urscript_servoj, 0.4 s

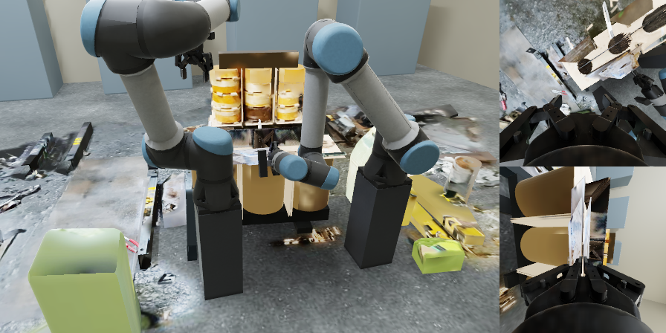R joints -100 -48 138 -201 -160 -22, 169 73 49, 94 -5 -32, 32 -2 95, 4. L joints -203 -117 116 -89 -89 17, 331 321 316, 2 0 -100, -64 -77 -1, 85. Camera -962 444 653, 85 -22 -48, -25 -97 0
servoj([-1.7521, -0.8302, 2.4076, -3.5070, -2.7859, -0.3802]) # right
rq_move(244) # right
servoj([-3.5411, -2.0476, 2.0173, -1.5581, -1.5595, 0.2968]) # left
rq_move(0) # left

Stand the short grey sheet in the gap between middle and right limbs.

servoj([-1.9698, -1.3350, 2.5373, -3.1439, -2.3834, -0.4730]) # right
rq_move(254) # right
